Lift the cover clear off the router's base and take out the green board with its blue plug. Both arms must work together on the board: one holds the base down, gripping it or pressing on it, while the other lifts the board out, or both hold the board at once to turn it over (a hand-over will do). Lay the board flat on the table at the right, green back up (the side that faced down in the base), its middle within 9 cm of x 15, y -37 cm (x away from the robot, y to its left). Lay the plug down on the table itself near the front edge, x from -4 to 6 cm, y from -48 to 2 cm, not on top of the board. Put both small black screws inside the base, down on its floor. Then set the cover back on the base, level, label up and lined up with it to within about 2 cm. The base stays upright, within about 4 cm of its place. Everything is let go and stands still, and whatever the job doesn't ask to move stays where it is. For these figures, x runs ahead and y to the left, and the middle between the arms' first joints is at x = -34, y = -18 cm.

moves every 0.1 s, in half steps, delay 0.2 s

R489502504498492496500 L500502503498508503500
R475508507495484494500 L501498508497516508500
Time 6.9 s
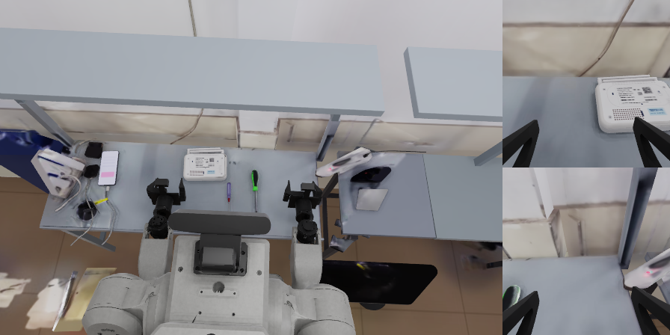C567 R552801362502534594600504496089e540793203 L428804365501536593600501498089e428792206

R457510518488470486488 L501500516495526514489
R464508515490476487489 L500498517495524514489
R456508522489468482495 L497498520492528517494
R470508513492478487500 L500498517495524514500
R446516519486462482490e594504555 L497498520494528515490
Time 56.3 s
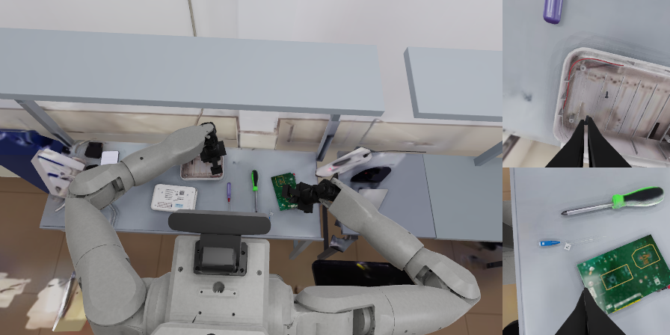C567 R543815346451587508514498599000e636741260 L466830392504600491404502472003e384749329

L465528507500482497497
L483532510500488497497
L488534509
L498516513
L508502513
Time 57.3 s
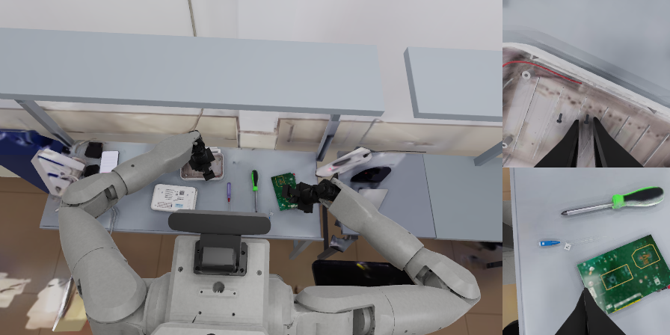C567 R543815346451587508514498599000e636741260 L456841389508599488410502456013e379752323

L505486514
L503478512
L501470508
R483502502 L496444505
R465504504500498497500 L491422506500496500500
R417508508499494494500 L447436491498486499500e445482469
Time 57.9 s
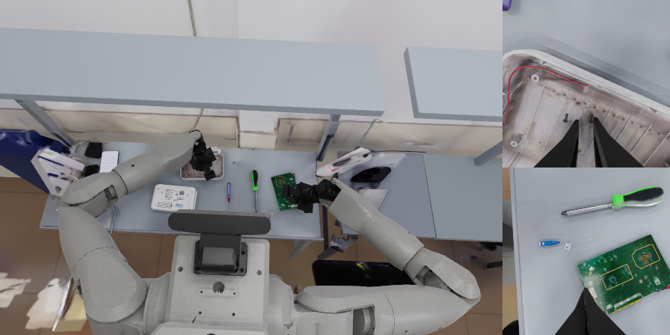C567 R543815346451587508514499599000e635742260 L458838388508599488410502457014e378751322

R379508515499492494500 L410462473500478497500e422484444
R349504525502492494500 L374496449493474500496
R393498520504494498500e439566555 L403518450490482503500
R388502519502494497500e429566562 L405510457494480501500
R371508519500494493500 L411496456495478496500
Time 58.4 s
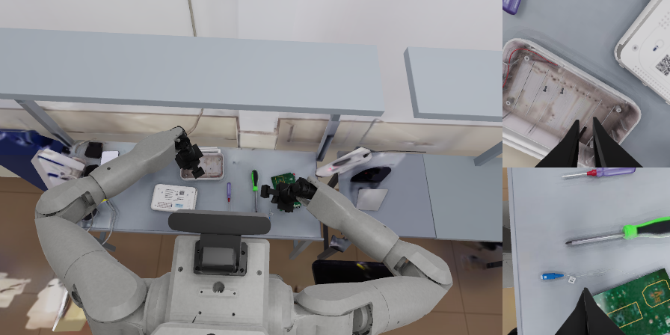C567 R523819347456590505510500599000e625755270 L444827383513598487416504446011e365746315

R410506518501496496500e436544559 L431492466495484496500
R384498521502494497500e420548570 L401496466496480502500
R372504522502492491500 L391498456496476499500
R352508525501492488500e376558587 L375496440492472497500
R331506526502490491500e300626518 L358500439492470501500e432454407
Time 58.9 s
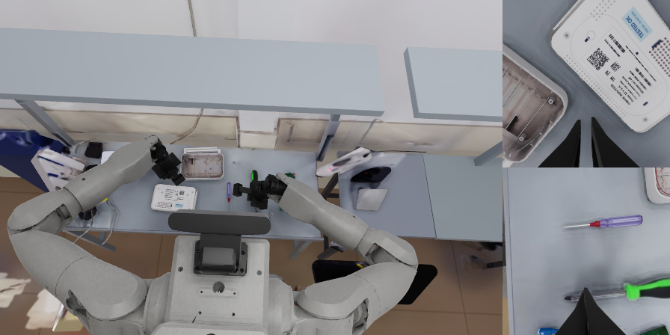C567 R501821349461592503507500600000e609767282 L425827373517597485425503434010e351740301

R317506526500492490500e267636499 L362502445493470500500e441454411
R300518518498492489500e244628496 L403518456494478498490
R278528514496494485500e222610505 L436534465494486501490
R286538513495494486500e234592502 L482536484
R295546514497494488500e248576497 L504528495
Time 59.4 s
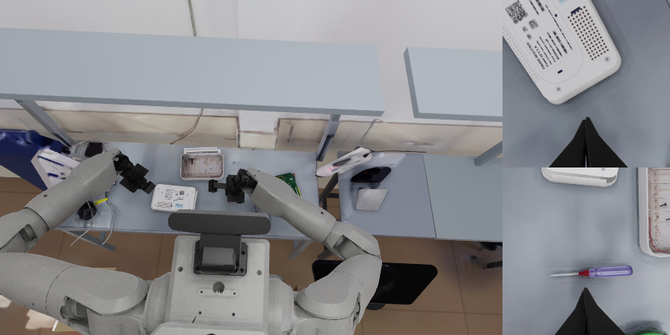C567 R481823354467594503501497600000e586780290 L398828362522596484442500419000e338731284

R330548514497496490500e282564485 L506520502
R365552504496496492500e317554471 L503514502
R396548495496496495500e353544463 L499510502
R427542491e390534460 L497508500
R454528488e429522465
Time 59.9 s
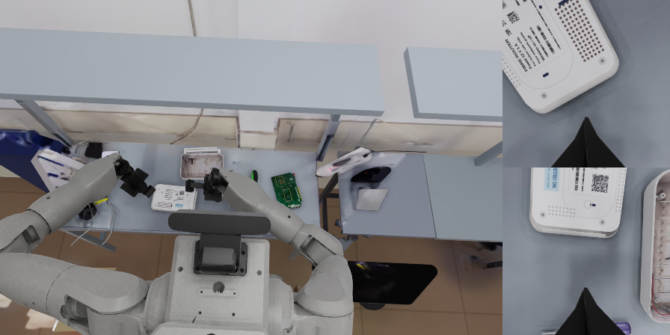C567 R461829357472596502499497600000e561790289 L398834360523596484442500418000e339733284

R478512489
R502506497
R508500509
R506500509
R502500504
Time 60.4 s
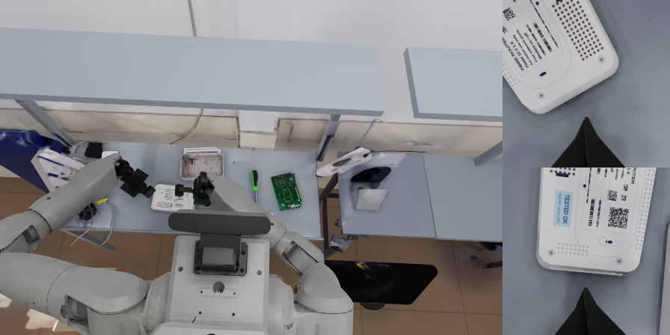C567 R452835354472596499497500600000e547794283 L398834360523596484442500419000e339733284

R502498504
R502498504
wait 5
R503510500500504500500 L503508500500504500500
R506520499500506500500 L506518502500508503500
R505524496 L509526502
R501526488e473514463 L512526501
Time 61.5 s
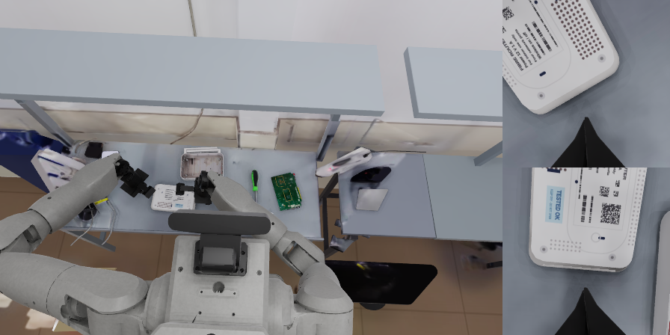C567 R453835357472596501499498600000e547795283 L398835361522596484441500420000e339734284

R500522490e466514462 L506522502
R491520488 L500518500
R479514482 L502512497
R482508491 L507508498
R484504495e463506480 L511506498
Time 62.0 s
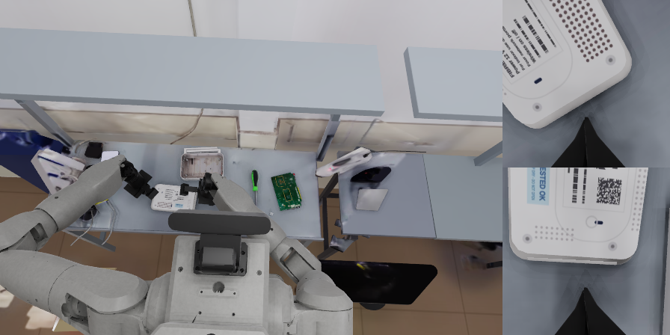C567 R455840357473596502501498600000e544797277 L399841361521596483439500421000e341737286

R481504496e458506476 L514504498
R472504491 L515502496
R470506483 L515500496
R477504491 L515498496
R481502496e470502490 L517498498
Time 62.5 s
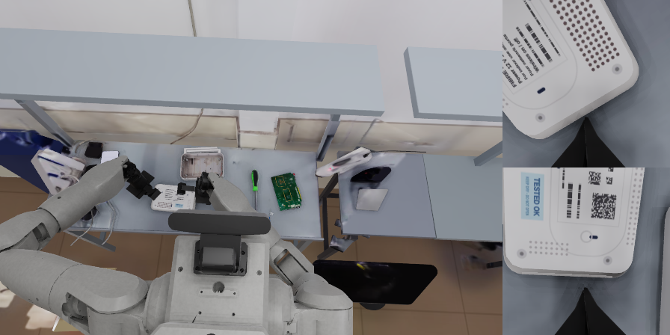C567 R452841358473596502501498600000e538797275 L401842361521596483439499421000e342738287

R485502496e476502489 L511498498
R483500490 L510498500
R487500488 L511498498
R487500488 L511498498
R487500488 L511498498
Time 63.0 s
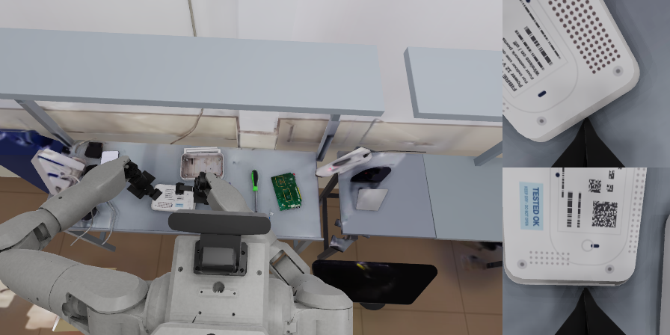C567 R451841359474596503501497600000e535798274 L401842361519597483439498421000e342738287

R488500489 L510498500
R488498489 L510498500
R488500489 L510498500
R484490491 L513488500
R480478490 L518478499
R479452492 L517452500
R479430492 L515432504
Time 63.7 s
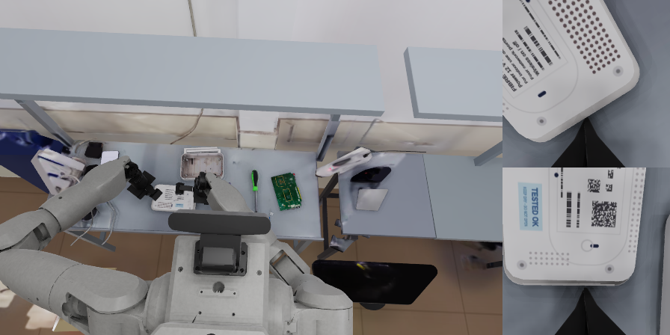C567 R451841358474597502502498600000e535797275 L402841360518597483440497420000e342738287

R485422516501496506500e491490528 L520430527503498492500
R493430542501496506500e489486539 L527440550505496494500
R503460570499494504500 L538466576504494495500
R512480591500492503500 L546488592501494496500
R516486602500492503500 L555496603502494494500
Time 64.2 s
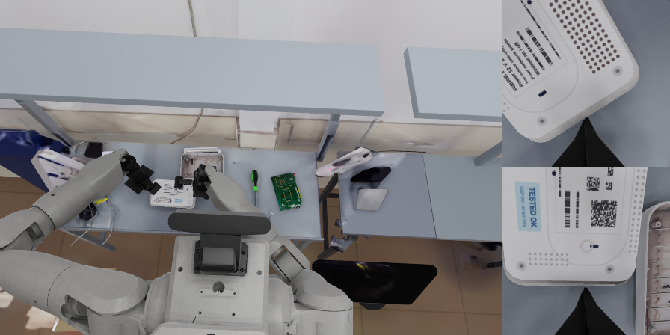C567 R452830362474597500500500600000e535795280 L403829363518597482441496419000e342735288

R521488603500494503500 L556496602504496495500
R516486602499494504500e504458585 L551492603504494495500e565546563
R512484601499492504500e506450589 L548492603502494497500e569544564
R514484592500492503500 L549498589501496496500
R516482586503494502500 L550500574501498496500
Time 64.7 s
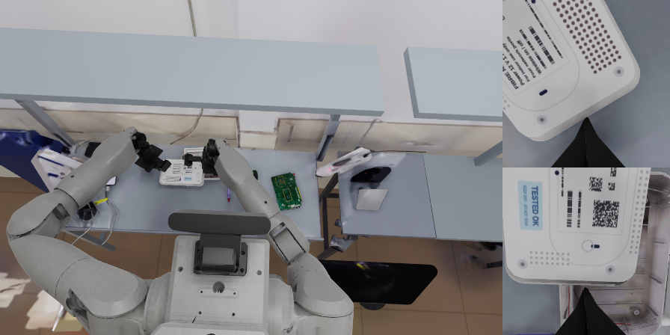C567 R460831386474597498495501600000e534788297 L410829387520597484446497416000e353744302

R501482556 L535498551
R487486528e504472538 L521496536
R478488506499496504500e508482523 L510496517
R482490497 L514496511
R486486499 L518496506
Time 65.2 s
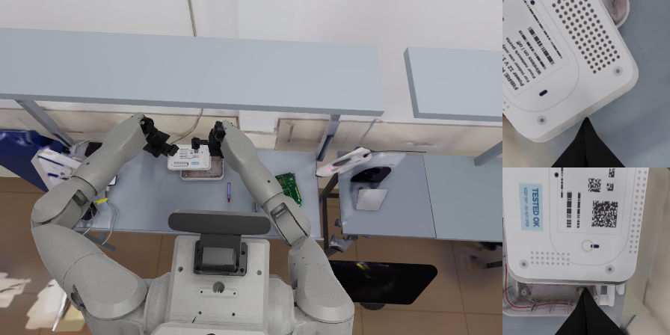C567 R465830402474597499492499600000e535780310 L416829400521597485448497414000e364748312

R484488498 L516496505
R482488497 L515496504
R482490497 L516496505
R482488497 L516496505
R482488497 L515496504
R490490493 L523496500501498496500
R497490490 L531498495
R516492482499494504500 L549500484501496496500
R529492474499492504500e553508492 L562500474
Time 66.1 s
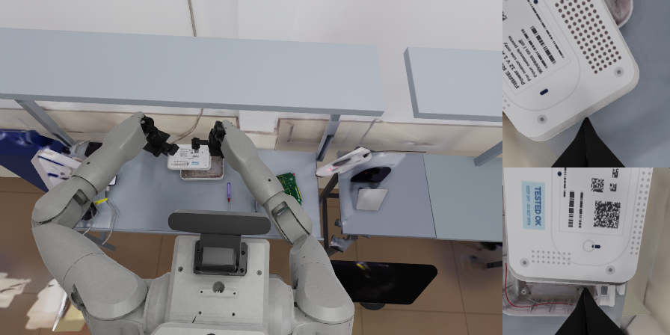C567 R466829403475597499492499600000e537779310 L417829401521597485449498414000e364748312

R537498467496492505500e561508488 L569504467501496496500
R537500470498492503500 L568506469501496496500
R513508480499494504500 L544516481
R492520484499496504500 L523526492
R480520487498498506500 L512524501
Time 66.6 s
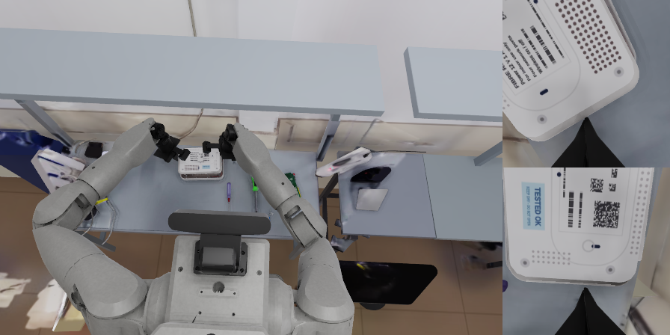C567 R478830399475597498488499599000e548781308 L428830395522597486452498412000e364750311

R478512489498498506500e500498503 L509518502
R476504492499496504500e504494508 L509510504
R482502491 L513506502
R488500493 L510502503
R492500491 L505500504
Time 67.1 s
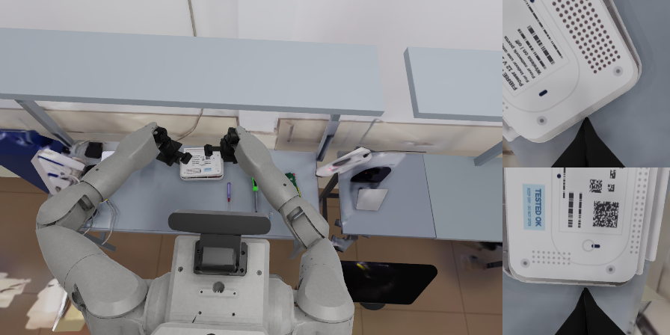C567 R478834398474597498487499599000e550781307 L428835393521597486453497412000e365752310

R503500492 L490500503
R513500492 L478500503
R519486494498500503514 L470474503501498498514
R524470498499500502506e537490507 L464450501500498503507
R520434497500500500512e547480517 L465422494499498504516
